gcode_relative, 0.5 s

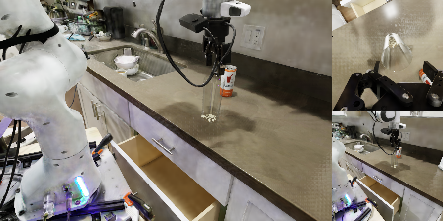R 492 3 189, 6 -2 -100, 26 97 0, 87. Camera 7 -505 438, 43 74 -51, 86 -51 0

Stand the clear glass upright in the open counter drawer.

G91 G1 X-4.0 Y-4.9 Z-24.2 A0.0 B0.0 C0.0 S86.0
